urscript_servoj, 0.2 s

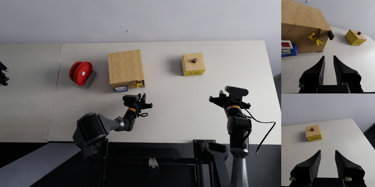R joints -11 46 -35 -1 35 2, 244 -351 253, 74 -16 -65, -21 -98 1, 36. L joints -60 107 -29 -47 -52 -9, 284 45 97, 84 -31 -45, -16 -93 33, 22. Camera -1 1 1031, 30 5 -95, 1 -100 -5
servoj([-0.1937, 0.8022, -0.6123, -0.0255, 0.6134, 0.0305]) # right
rq_move(162) # right
servoj([-1.0460, 1.8757, -0.5010, -0.8195, -0.9140, -0.1621]) # left
rq_move(198) # left

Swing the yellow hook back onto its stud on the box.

rq_move(161) # right
servoj([-1.0111, 1.8981, -0.4641, -0.7621, -0.9705, -0.4147]) # left
rq_move(199) # left
